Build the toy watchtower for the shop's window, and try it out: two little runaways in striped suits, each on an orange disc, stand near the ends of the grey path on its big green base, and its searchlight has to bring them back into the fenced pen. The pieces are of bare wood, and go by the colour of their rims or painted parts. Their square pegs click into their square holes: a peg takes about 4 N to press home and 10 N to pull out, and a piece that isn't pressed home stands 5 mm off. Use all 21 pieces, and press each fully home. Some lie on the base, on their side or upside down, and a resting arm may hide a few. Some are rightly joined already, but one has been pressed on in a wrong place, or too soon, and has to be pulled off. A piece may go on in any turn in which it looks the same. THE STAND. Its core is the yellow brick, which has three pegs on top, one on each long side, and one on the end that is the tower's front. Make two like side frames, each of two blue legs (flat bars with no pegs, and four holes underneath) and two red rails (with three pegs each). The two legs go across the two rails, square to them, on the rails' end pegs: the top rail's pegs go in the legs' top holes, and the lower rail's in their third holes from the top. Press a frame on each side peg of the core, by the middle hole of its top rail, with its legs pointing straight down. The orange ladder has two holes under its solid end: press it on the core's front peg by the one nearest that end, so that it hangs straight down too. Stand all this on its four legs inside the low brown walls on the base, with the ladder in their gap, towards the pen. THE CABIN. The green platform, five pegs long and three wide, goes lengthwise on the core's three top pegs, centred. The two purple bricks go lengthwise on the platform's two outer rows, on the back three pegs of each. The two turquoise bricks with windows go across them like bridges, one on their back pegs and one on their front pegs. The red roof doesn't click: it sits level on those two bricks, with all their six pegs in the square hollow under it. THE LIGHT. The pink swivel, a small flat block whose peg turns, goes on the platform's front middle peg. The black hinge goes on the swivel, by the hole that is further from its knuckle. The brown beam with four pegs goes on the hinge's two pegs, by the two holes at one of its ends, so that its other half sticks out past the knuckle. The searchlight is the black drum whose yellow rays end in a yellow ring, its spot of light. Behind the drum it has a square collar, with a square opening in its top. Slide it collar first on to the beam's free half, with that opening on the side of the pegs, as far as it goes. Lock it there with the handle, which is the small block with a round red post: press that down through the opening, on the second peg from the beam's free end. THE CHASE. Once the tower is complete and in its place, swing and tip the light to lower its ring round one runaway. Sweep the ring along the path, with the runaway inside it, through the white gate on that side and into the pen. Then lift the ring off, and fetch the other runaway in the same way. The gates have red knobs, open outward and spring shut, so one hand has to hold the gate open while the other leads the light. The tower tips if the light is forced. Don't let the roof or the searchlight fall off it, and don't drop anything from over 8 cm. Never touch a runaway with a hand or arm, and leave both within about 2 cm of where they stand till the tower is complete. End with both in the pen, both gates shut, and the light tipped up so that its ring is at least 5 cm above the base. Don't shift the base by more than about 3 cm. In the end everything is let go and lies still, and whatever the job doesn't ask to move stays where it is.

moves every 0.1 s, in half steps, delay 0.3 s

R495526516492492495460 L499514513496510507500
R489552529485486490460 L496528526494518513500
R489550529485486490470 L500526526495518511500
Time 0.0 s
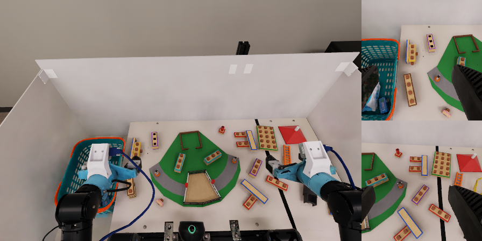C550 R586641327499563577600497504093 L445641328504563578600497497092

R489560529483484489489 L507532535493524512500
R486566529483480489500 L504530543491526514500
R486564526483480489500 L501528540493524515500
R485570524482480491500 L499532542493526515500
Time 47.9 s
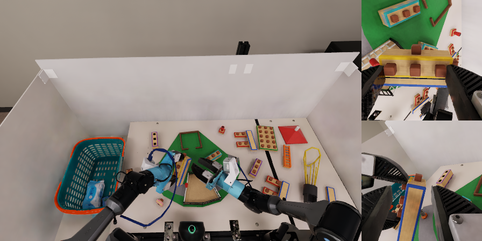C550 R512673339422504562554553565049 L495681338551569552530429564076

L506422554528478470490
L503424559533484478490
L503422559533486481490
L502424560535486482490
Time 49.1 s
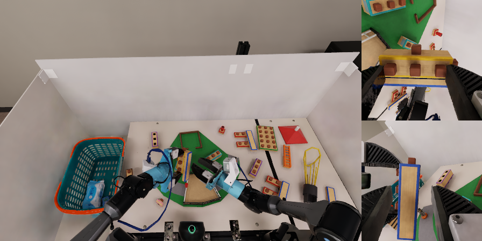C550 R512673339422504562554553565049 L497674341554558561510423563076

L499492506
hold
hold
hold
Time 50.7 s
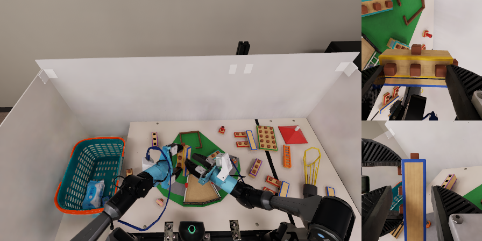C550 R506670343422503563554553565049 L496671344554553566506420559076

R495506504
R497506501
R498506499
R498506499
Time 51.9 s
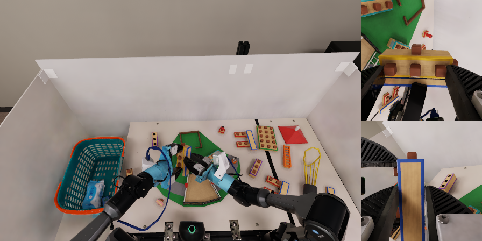C550 R504671345422505563555553564031 L496671344554553566506420560076

hold
hold
R504498500502500501490 L493502507503498502490
R508496503 L483506513502496504490
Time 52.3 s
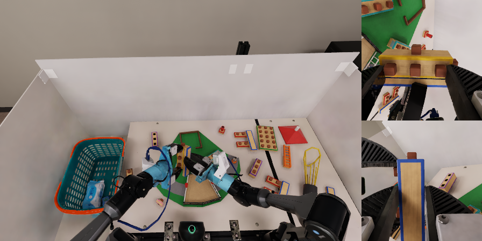C550 R504671345422505563555554564031 L496671343554553565506420560076

R508494503502502501490 L475510517503494507490
R509490501 L466516521502492508490
R513486499502504504490 L457522523501490510490
R517484499504504505490 L450528527501488510490
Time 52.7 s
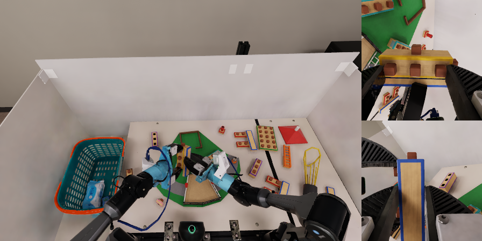C550 R504671345422505562555554564031 L496671343554553565506420560076

R523480500506506506490 L443532530501484510490
R523478500506506506490 L446532525499484509490
R521482501506504506490 L472528511497492505490
R519486500504504505490 L482524505495496504490
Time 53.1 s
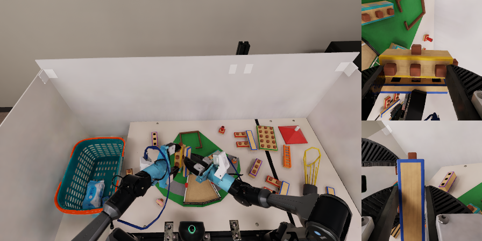C550 R504671344422506562555554564031 L492672346550554568507420559076

R517490499504502505490 L485520505
R515490498 L489518503
R508494495503500502490 L504510498495502497490
R500496493502498501490 L518504490496506495490
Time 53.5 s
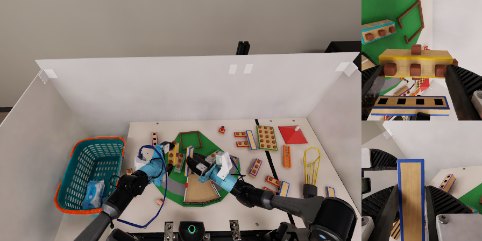C550 R506669344423504563555554564031 L487674348546555570507419558076

R499496494 L518506490496506495490
R499500494 L519504488494506494490
R500500496503500499490 L522502488494508494490
R500500496 L523500486494508494490
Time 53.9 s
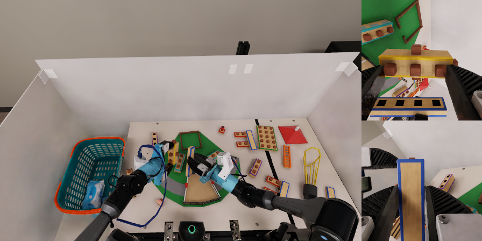C550 R507669344423504563555554563031 L487673349547553570507418557076

R501502498501500498490 L523500486495508497490
R501504498 L520502487495506497490
L520504487493506496490
R499500497 L518506486493504496490
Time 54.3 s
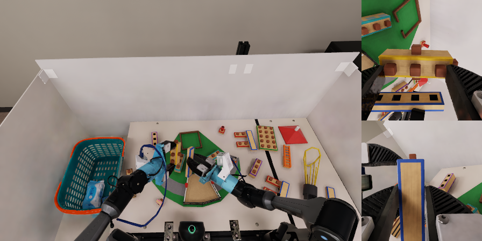C550 R507670343422505563555554564031 L490672348551552569507418557076

L518504486493504496490
L515506488493504496490
L508506491
L505508492
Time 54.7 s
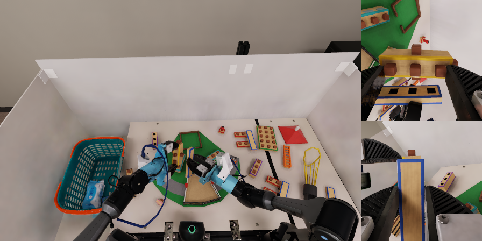C550 R506670343422506563555554564031 L492671347553551568507418557076

L504508493
L504508493
L504508493
L503508495
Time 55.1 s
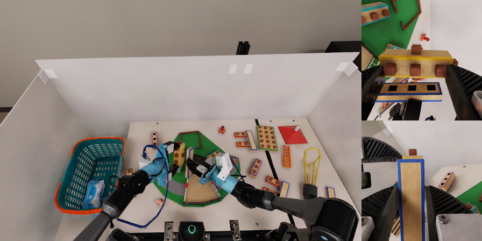C550 R506670343422505563555553564031 L493671346554551567507418557076

L502506497
L501504498
L500504500
hold
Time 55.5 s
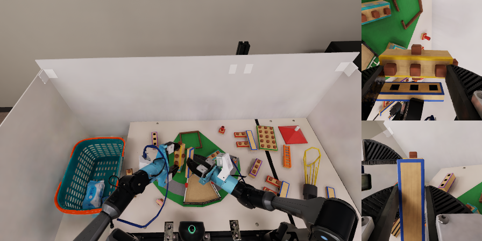C550 R507670343422505563555553564031 L493671346554552566507419558076

hold
hold
R505500527497506489490 L474510515499492502490
R509500550497514479490 L450516527499486502490
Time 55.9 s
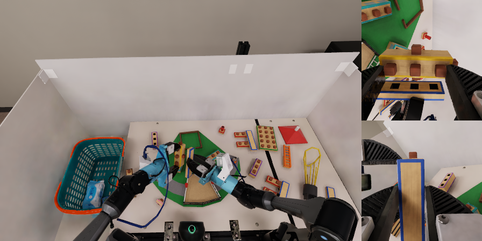C550 R507670343422505563555553564031 L493671345555552566507419559076

R519508571495518473490 L430516536499482502490
R529512582496520476490 L426514536499482502490
R536518586495520478490 L428512535497482501490
R526516564496514483490 L450510523497488501490
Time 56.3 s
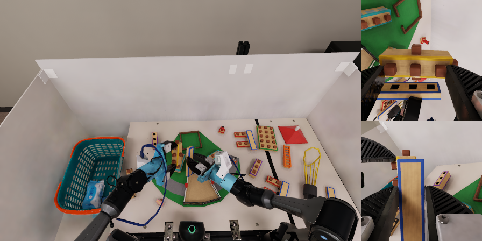C550 R507672346425511565561550562031 L489672348551552568504419558076

R527518562495514482490 L475510510497494501490
R528518567493514481490 L492508502
R535520579491518478490 L500506500
R527514559492512483490 L501506498
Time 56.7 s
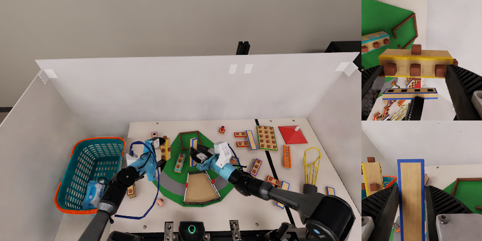C550 R512675359434522572573544552031 L478672354544552573498419558076

R532516558493512481490 L501508498
R539518562489514479490 L501506498
R546522574489516476490 L501506498
R535514553492512483490 L501504498
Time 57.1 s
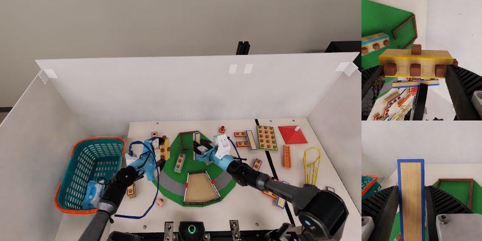C550 R517679369443532575580539545031 L478673354544552573499419558076

R541516552489512484490
R549518554486514482490
R558520565482516479490
R567524563482516477490
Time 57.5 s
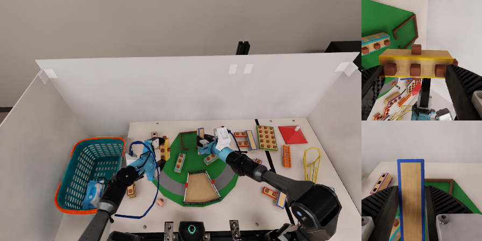C550 R522683377451541577587533538031 L478673354544552573499419559076

R570526561479516477490
R574526556480514476490
R577526551479514477490
R580526546478514479490
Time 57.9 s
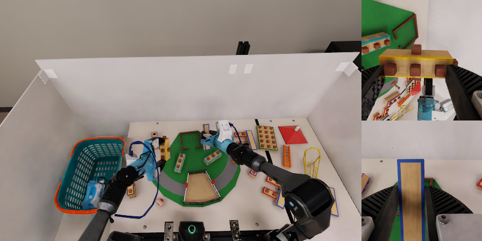C550 R530687386462553576592527527031 L478673354544552573498419559076

R579526540477514481490
R582526535474514481490
R583526529471514482490
R584524524472512485490
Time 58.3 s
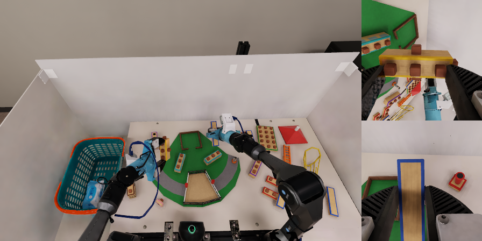C550 R542693394475566571597517518031 L478673353544552573498419559076

R585526518471512486490
R588528515471512486490
R584526513470512488490
R583528507469510490490
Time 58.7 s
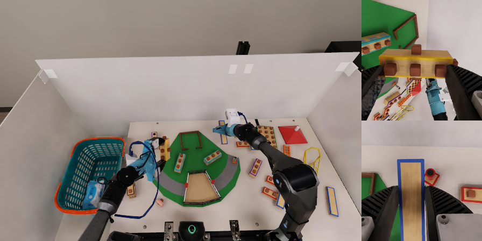C550 R554698399486578561599510510031 L478673353544553573498419559076

R576526503470508491490
R567522499474506493490
R552516497478504493490
R537514490482504496490
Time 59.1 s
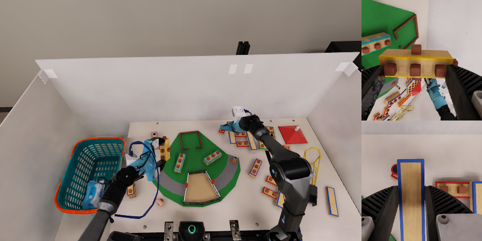C550 R567704402495588548600504503031 L478673353544553573498419559076

R528512485483502497490
R522510483485502498490
R520508484487502499490
R517504487489504498490
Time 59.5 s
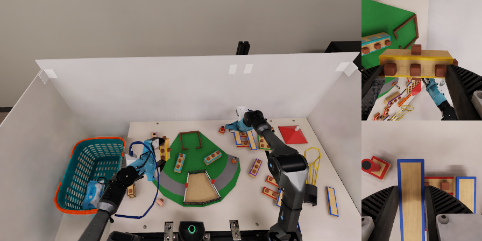C550 R574709401498593537600501501031 L478673353544553573498419559076

R517504487491504499490
R517502487491504499490
R519502488491504499490
R515500491493502500490
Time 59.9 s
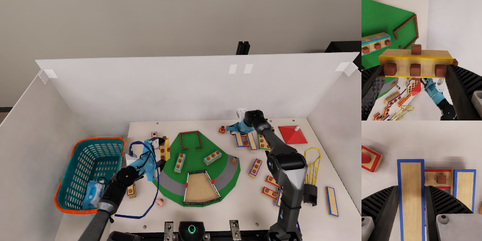C550 R576711399499595531600501501031 L478673353544553573498419559076

R513496494
R509492496
R508490498
R508490498
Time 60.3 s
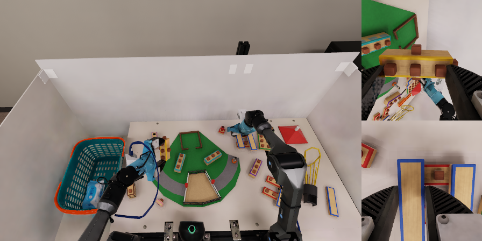C550 R577713398499596528600500501031 L478673353544553573498419559076

R508490498
R507492497
R504494498
R503496499
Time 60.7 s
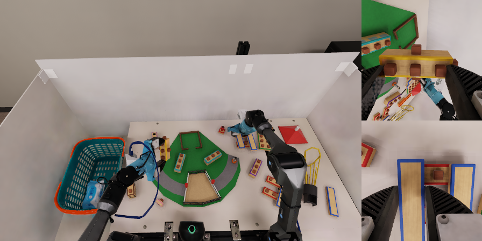C550 R578713398499596527600501501031 L478673353544553573498419559076

R500494500
R500496500
hold
hold
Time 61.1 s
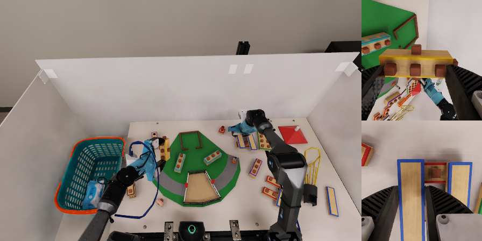C550 R578713397499596526600501500031 L478673353544553573498419559076

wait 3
R502502497501502498490
R504506493
R503508495
R502508497
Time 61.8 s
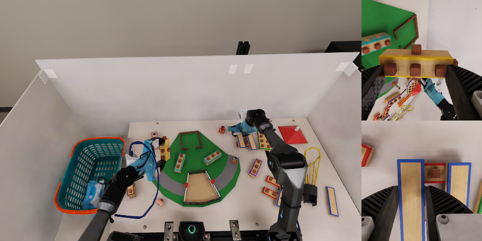C550 R578712397499596527600501500031 L478673353544553573498419559076

R503508499
R503506499
R502506501
R502506501
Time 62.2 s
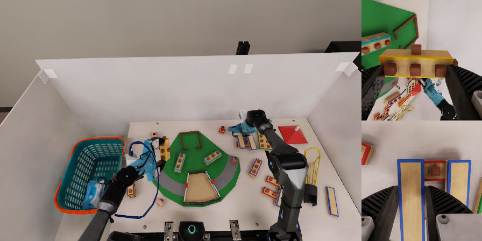C550 R578712397499596527600501500031 L478673353544553573498419559076

R502504501
R501504498
hold
hold
hold
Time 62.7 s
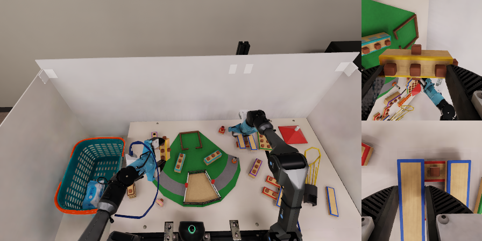C550 R579712397500596527600501499031 L478673353544553573498419559076

R498502499
R498506499
R499510497
R499510497
R499508497
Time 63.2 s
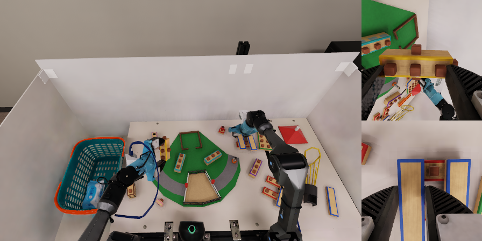C550 R579713397500596527600500499031 L478673353544553573498419559076

R499506497
R497506493498500503490
R495506492
R501506494497500501490
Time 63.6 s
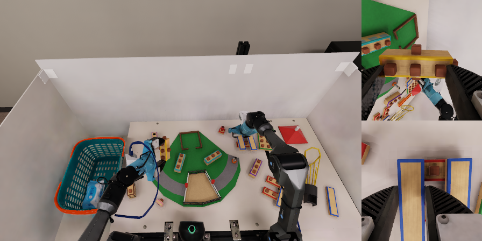C550 R579714396500596527600500499031 L478673353544553573498419559076

R508508495498500496490
R502512497498500499490
R495518497497500501490
R495542485493500500490
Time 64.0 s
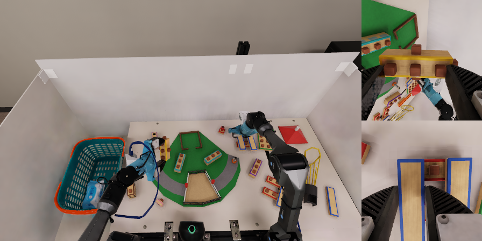C550 R579714396500596528600500499031 L478673353544553573498419559076

R496566472488500500490
R502576463483500504490
R508578458478500505490
R502574463473498502490
R498570470467500496490
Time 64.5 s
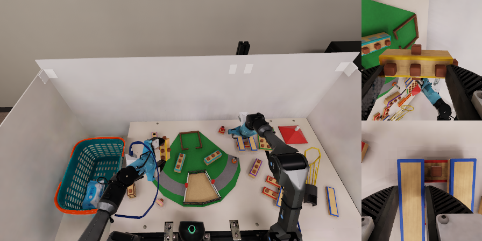C550 R579716396500596529600500499031 L478673353544553573498419559076

R497568467471500494490
R495566464479500492490
R500530486494500499490
R501496506502500504490
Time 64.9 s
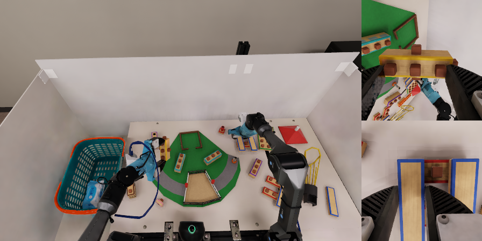C550 R579717396500597525600500499031 L478673353544553573498419559076

R502500504
hold
hold
hold
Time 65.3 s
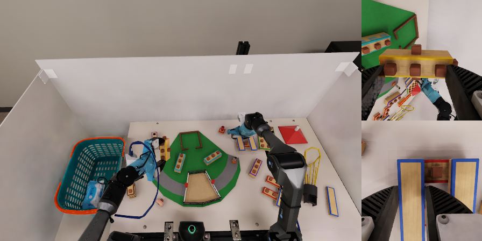C550 R579717396501596526600499499031 L478673353544553573498419559076

hold
hold
hold
hold
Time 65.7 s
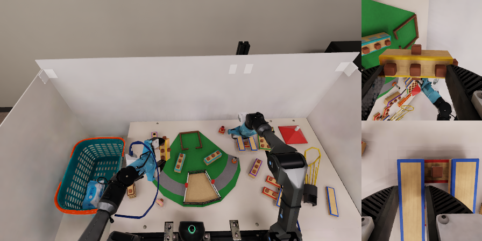C550 R579717396500597526600500499031 L478673353544553573498419559076

hold
R500498500502500501490 L519504493495514497490
R499494502 L539508487489530495490
R497470501507496497490 L557508481485542493490
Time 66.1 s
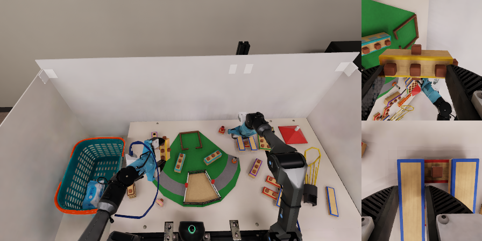C550 R579717396500596526600500499031 L478673353544553573498419559076

R496446500510490495490 L565500479486546489490
R490424496522482491490 L566498478486548489490
R488410493534478488490 L564496477486548489490
R482404487542476486490 L546494484492532490490
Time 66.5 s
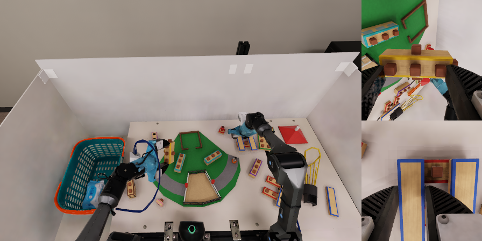C550 R579716397500596527600500500031 L483676351555557561507424565076

R480400487546474487490 L524490492497516493490
R476400485546474487490 L511488497500506496490
R475400484546472487490 L506486501
R470408481545470485490 L505488503
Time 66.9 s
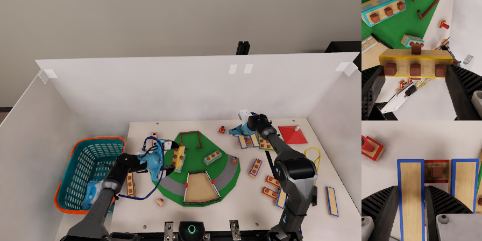C550 R577705394500591541599495510031 L491678348569559543518429568076

R465416476543468484490 L503488502
R458428469540466485490 L503490502
R454436464540464485490 L502492501
R447446457537462486490 L502496501
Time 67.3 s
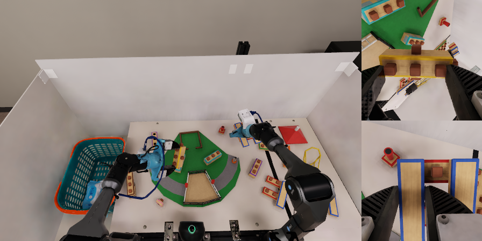C550 R572691390498579561596484524031 L492677348570558542519429567076

R443454452537460486490
R436464448535460486490
R432470443535458486490
R428474441534458488490
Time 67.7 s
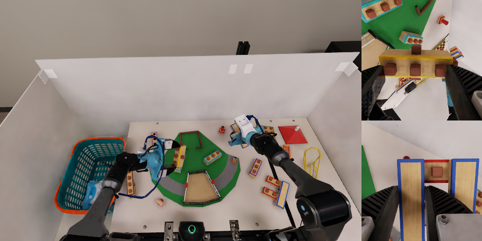C550 R566686384491569571590474536031 L492676348570557542518428567076

R430474439534458491490
R428474438536456492490
R428474438535456493490
R424474436534456495490
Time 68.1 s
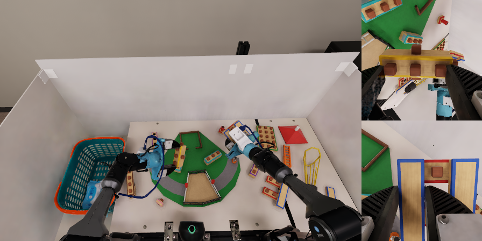C550 R557684375479560577578462550031 L492676348570557542518428567076

R426476434534456495490
R424476433534456498490
R425476432533456500490
R445476452525468502490
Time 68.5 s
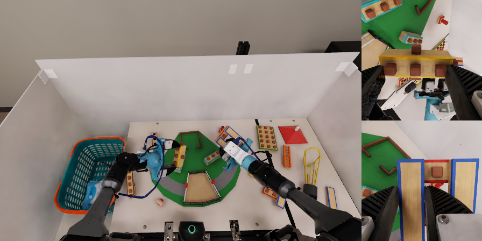C550 R546684365464550579564451560031 L492676348570557542518428567076

R445474449525468502490
R440476441525464502490
R451480450522470502490
R444480446521468504490
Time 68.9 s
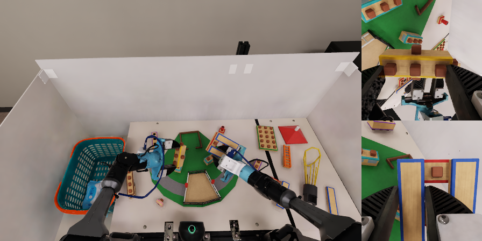C550 R537684356449541576550442565031 L492676348570557542518428567076

R439480438520464506490
R447482445517468506490
R444486446516470505490
R445490449512472503490
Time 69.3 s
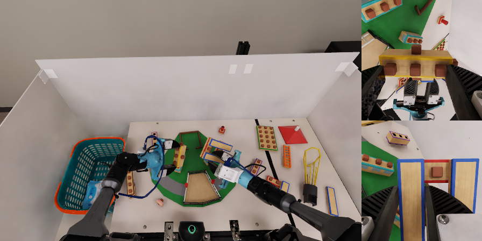C550 R530683349438534571540436566031 L492676348570557542518428567076

R446492450510474504490
R454492457507478504490
R464492463507482504490
R469494478507484504490
